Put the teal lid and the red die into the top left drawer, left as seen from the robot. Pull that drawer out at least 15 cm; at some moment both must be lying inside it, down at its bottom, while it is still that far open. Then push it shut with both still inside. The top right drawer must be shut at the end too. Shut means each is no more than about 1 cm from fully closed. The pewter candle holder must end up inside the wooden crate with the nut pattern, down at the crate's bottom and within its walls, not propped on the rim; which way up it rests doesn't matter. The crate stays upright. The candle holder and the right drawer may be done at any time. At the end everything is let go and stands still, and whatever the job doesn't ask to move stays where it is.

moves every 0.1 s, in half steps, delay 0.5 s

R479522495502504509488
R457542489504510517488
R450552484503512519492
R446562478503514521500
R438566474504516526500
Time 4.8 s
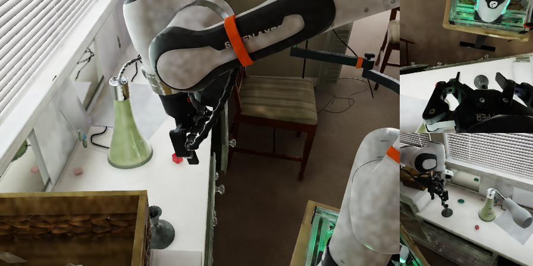C539 R499634402528596500474507404088e586535356

R444558478502516523500
R444560476502516523500
R444558478502516523500
R446556478502516523500
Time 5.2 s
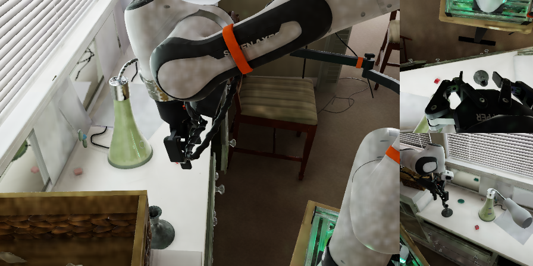C539 R494638402521598501471507405076e585535356

R463540483502512517500
R469534484501512515500
R470526486501510513500
R472524487501510513500
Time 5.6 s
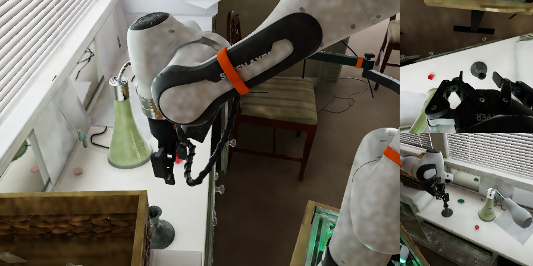C539 R485647400509600502464505407076e582535357

R475524486501508511500
R479522486500508510500
R481520487500508508500
R482518489500508508500
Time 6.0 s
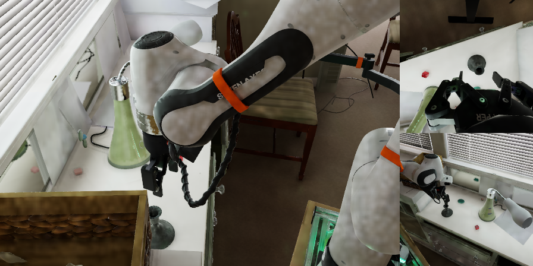C539 R479654398501600503459503409076e579535358

R484516490500506508500
R484516490500506508500
R488512491499506506500
R492508490499506504500
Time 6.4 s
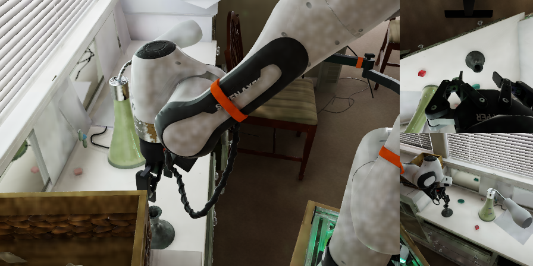C539 R475657397496600504457502410076e577535359

R494504490
R496502491
R496502493
R496502493
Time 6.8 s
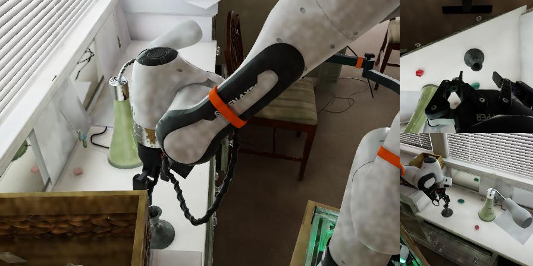C539 R473659397493600505455501411076e575535360

R498502493
R499502496
hold
hold
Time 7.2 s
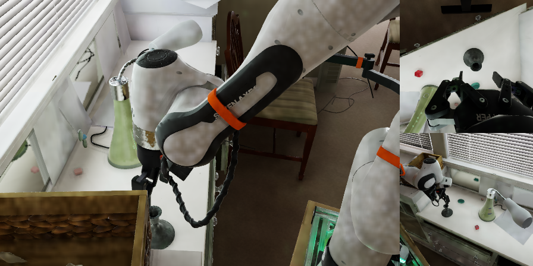C539 R473660396493600505454501411076e574535360

hold
hold
R498522500
R496546501
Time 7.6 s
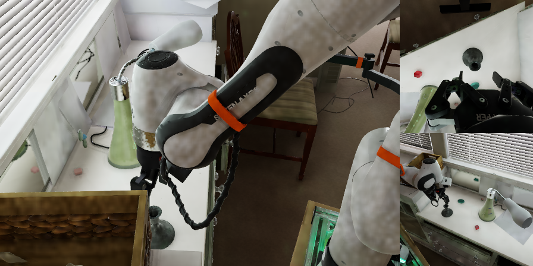C539 R472660396492600505453500412076e574535360

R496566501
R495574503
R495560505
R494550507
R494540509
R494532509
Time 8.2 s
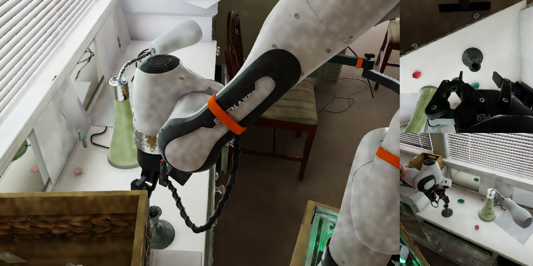C539 R472663395491599505453500412076e573535360

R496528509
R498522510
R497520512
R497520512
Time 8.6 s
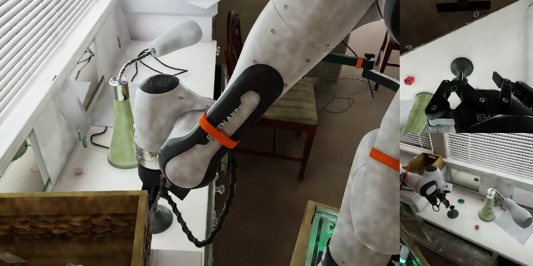C539 R472672395491600504453499412076e565536363

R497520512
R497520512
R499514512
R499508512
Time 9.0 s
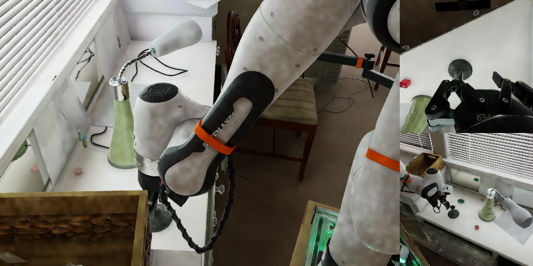C539 R471676395491600503452499412076e561536365

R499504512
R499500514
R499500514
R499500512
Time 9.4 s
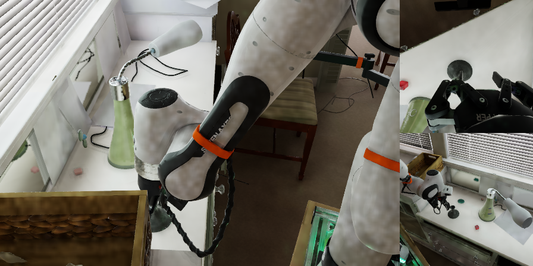C539 R471679394491600503452499412076e559537366

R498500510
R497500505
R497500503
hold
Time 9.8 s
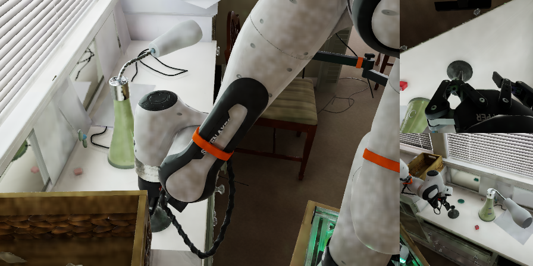C539 R471680395491600504453499412076e558537366

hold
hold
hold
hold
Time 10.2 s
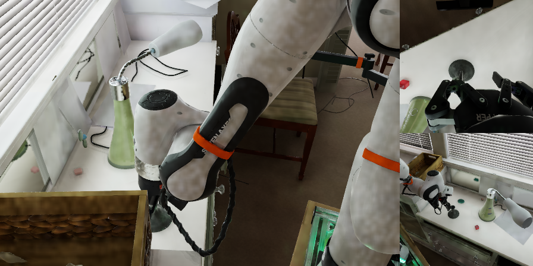C539 R471680396491600505453500412076e558537367

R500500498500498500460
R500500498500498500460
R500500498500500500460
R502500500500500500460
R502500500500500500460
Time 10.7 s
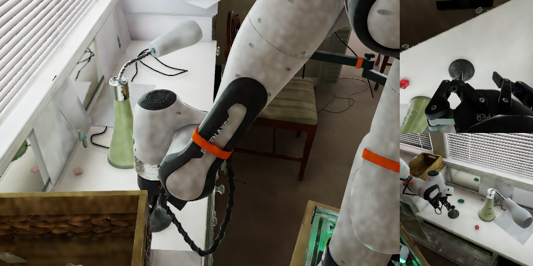C539 R471680396491600505453500412076e558537367

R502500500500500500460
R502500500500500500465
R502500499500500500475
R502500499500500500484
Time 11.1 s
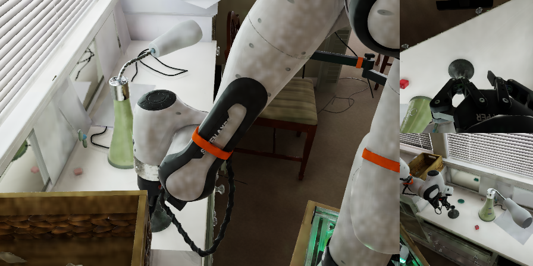C539 R471680396491600505453500412049e558537367

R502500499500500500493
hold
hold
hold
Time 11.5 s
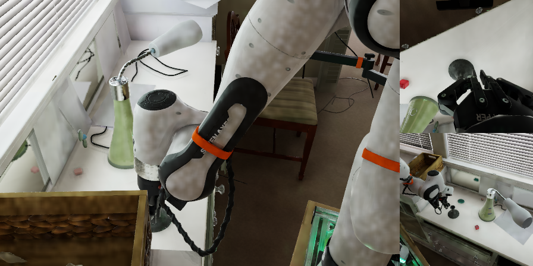C539 R471680396491600505453500412012e558537367

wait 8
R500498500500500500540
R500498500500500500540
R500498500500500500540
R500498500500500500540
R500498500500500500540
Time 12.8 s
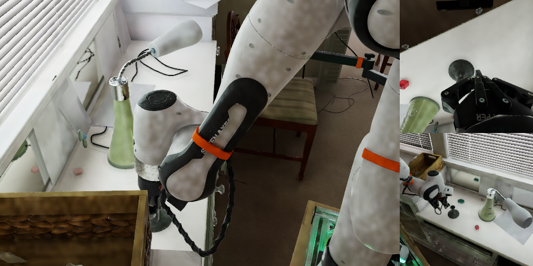C539 R471680396492600505453500412000e558537367

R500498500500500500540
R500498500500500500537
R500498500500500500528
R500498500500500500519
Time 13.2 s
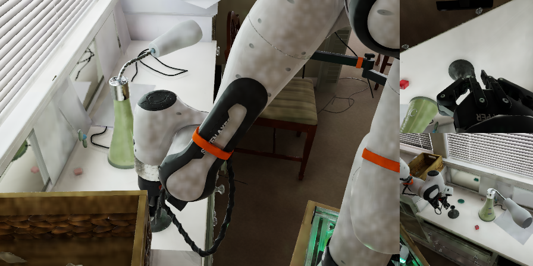C539 R471680396492600505453500412026e558537367

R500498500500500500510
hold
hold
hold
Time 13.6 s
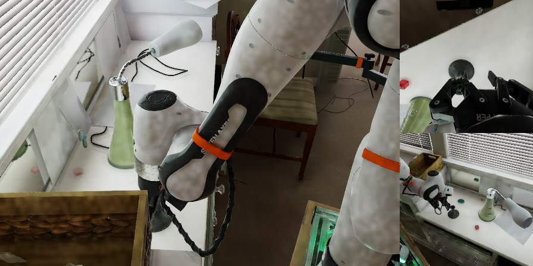C539 R471680396492600505453500412061e558537367

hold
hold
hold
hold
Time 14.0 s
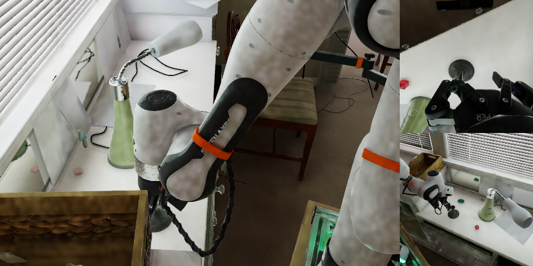C539 R471680396491600505453500412076e559537367

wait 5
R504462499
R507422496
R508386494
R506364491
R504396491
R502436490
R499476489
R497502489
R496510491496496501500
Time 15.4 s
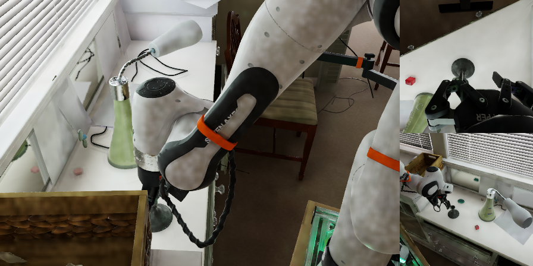C539 R472671396493600505452501412076e565536364

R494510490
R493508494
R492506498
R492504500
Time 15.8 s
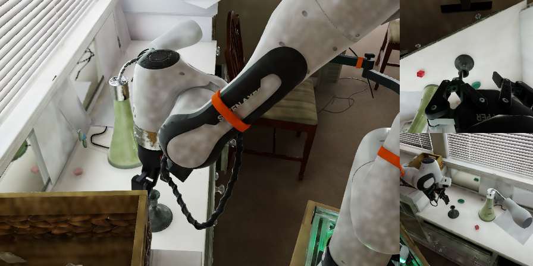C539 R473659396492599507452502412076e576535359

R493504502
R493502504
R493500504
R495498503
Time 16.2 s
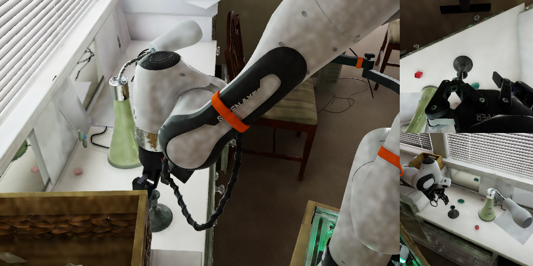C539 R473660395492600505453501412076e575535359

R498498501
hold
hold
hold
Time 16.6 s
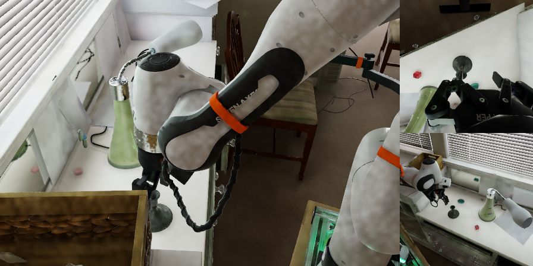C539 R473661395491600505454500411076e575535359

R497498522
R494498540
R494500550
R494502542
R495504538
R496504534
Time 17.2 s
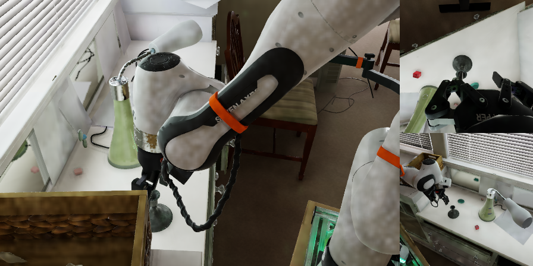C539 R472660395491599505454500411076e574535360

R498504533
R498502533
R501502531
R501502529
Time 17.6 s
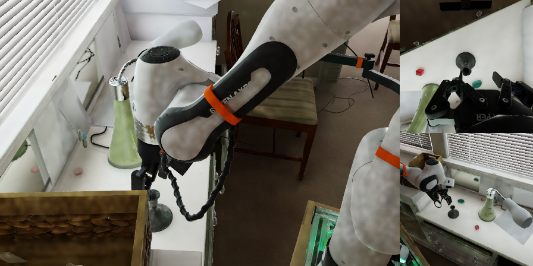C539 R472660401490599504453499411076e573535361

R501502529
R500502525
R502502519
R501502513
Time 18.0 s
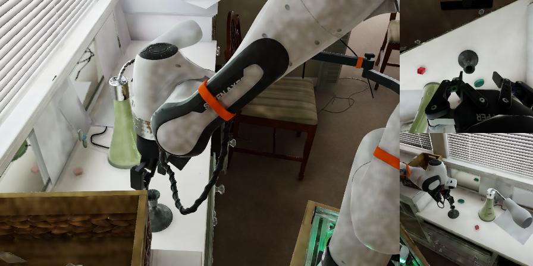C539 R471660404490599504454499411076e571535363

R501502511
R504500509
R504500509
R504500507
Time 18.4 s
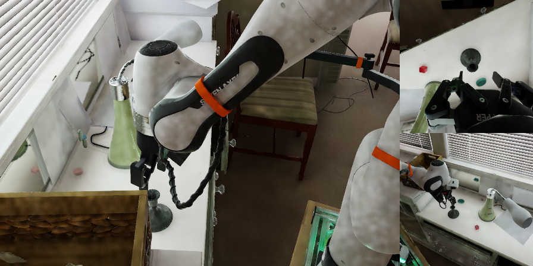C539 R471660407490599504454499411076e570535363

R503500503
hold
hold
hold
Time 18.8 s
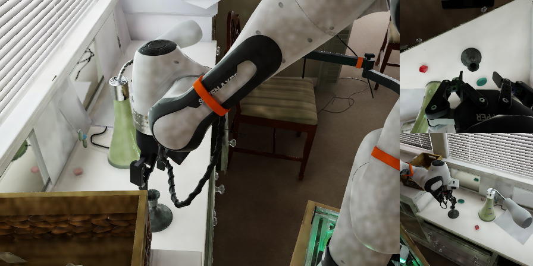C539 R470660408490599504453499411076e570535364

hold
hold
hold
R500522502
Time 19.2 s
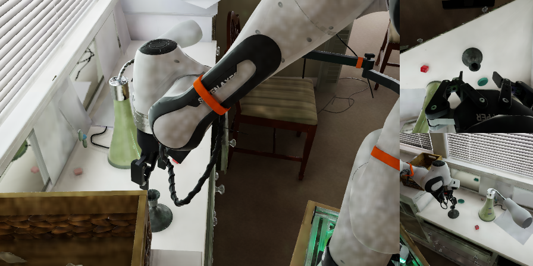C539 R471660409491599504453500412076e570535364

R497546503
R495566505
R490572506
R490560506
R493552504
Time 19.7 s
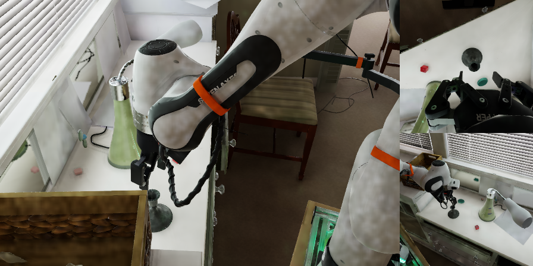C539 R471661409491599504454500411076e569535364

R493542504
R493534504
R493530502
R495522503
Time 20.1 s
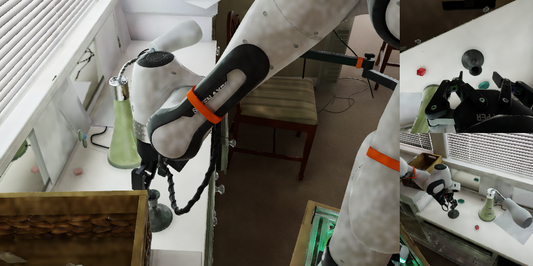C539 R470668409493600504454500411076e564536366

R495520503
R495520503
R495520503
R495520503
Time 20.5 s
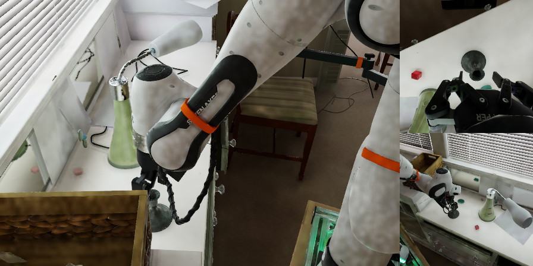C539 R470675409493600504454500411076e559537369

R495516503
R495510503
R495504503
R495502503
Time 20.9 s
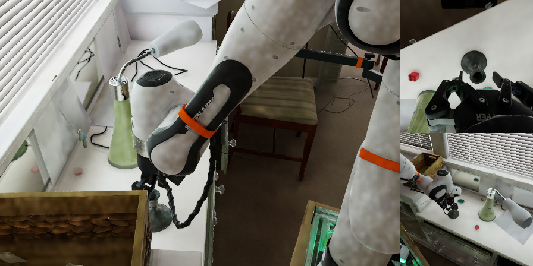C539 R470677409493600504454500411076e556538370

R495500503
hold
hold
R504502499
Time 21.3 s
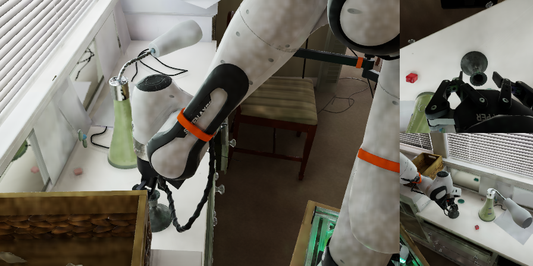C539 R470680409493600503454500411076e555539371

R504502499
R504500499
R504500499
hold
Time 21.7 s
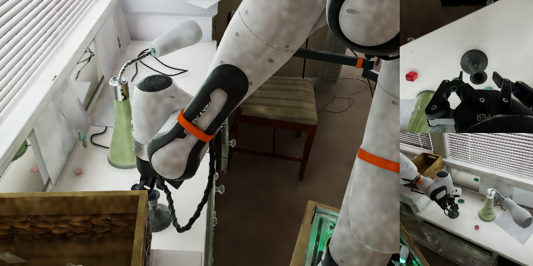C539 R469679410491600504454500411076e554539371

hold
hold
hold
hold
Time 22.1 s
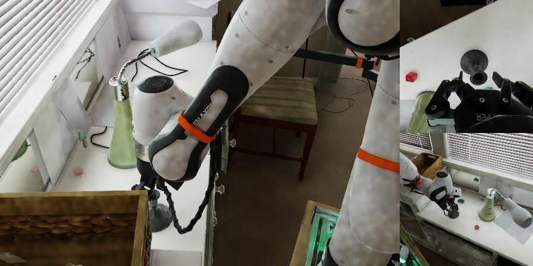C539 R469680410491600505454500411076e554539371

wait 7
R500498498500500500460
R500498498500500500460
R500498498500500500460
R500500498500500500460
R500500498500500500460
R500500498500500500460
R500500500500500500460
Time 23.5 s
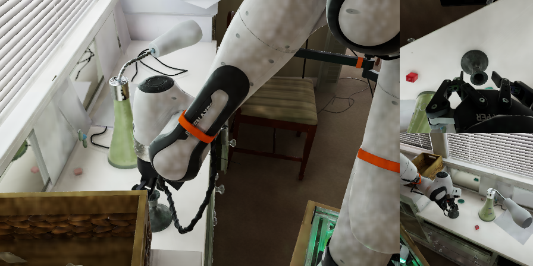C539 R469680410491599505453500412068e554539371

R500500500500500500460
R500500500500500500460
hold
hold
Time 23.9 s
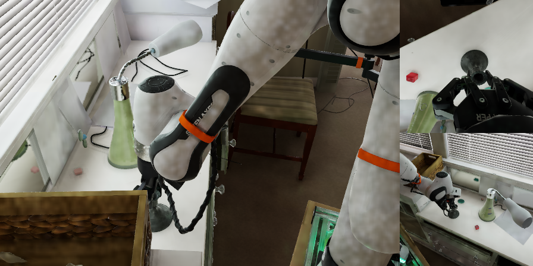C539 R469680410491599505453500412042e555539371

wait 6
R500452498
R500404498
R498360491
R494330482500496500490
R488322466498494500490
R483328453498490500490
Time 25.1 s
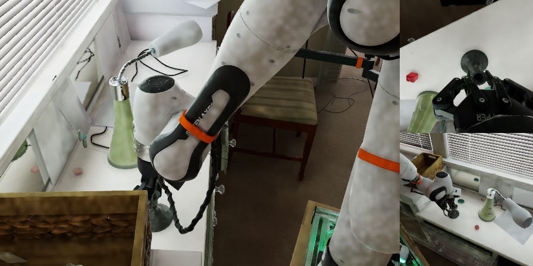C539 R469680410491599505453500412042e556538370

R479336443498490500490
R476344438496488499490
R473346436496488499490
R471348435496488499490
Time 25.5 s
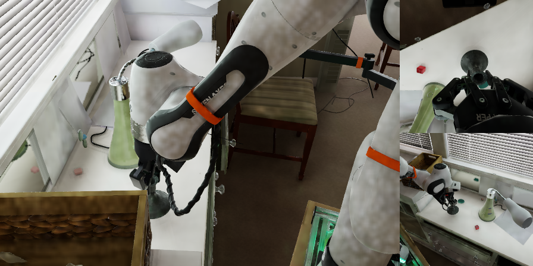C539 R469663409491599505454501411042e566536365

R468346437496488499490
R468346437494488499490
R466346436494488499490
R467346434494488499490
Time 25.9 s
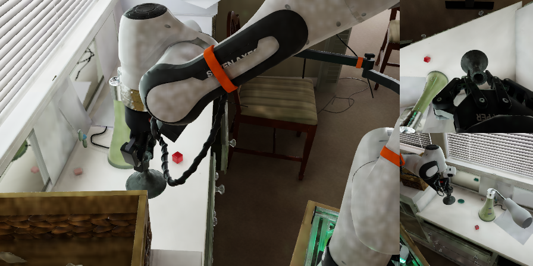C539 R467639402490599506459502409042e579535359

R462352427494488499490
R459356418495486497490
R457388409495486497490
R454418404495484497490
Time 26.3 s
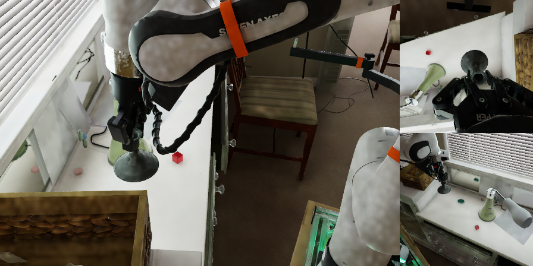C539 R465617394490599506465502406042e586535356

R450446401493484496490
R455470425493488494490
R455488425493488494490
R454498419493486494490
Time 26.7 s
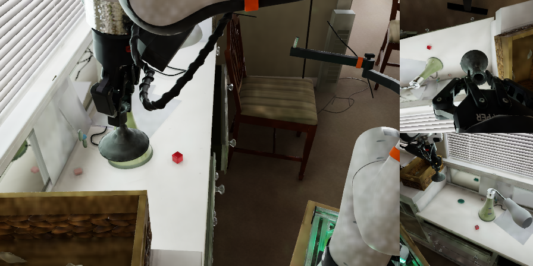C539 R462595384489599506470502405042e587536355

R452504404493484494490
R459504418493486496490
R457508415493488496490
R458512413492488498490
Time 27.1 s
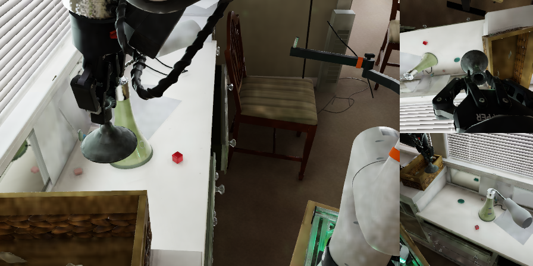C539 R459587372488599506477503403042e585535355

R453516406492486498490
R455514417492488498490
R455512423492490498490
R457510434492490500490
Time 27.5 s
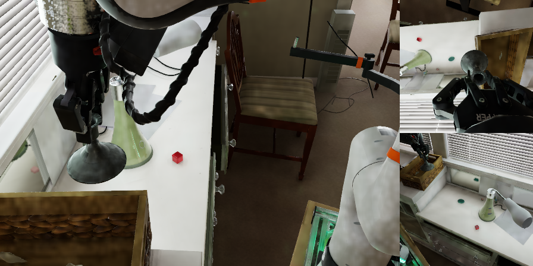C539 R455588361489599505483503402042e582535355

R457508440492490500490
R460506445492492500490
R463504450492494500490
R464502454492494500490
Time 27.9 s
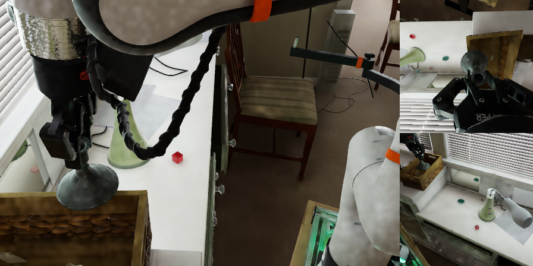C539 R453591350490599505488503401042e580535354

R465502456492494500490
R467500459492494500490
R468500461494496501490
R468500461494496501490
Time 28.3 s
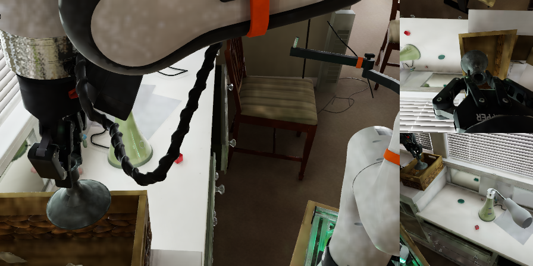C539 R451593344490599504492503400042e577535354

R469500466494496501490
R470500470494496501490
R473498477494498501490
R472496479494498501490
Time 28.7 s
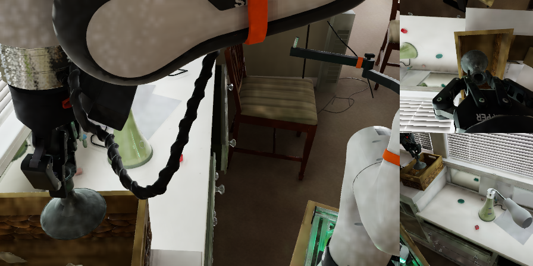C539 R450594341490599504494503400042e576535354

R474496481494498499490
R474496481494498499490
R478498482494498499490
R484500488
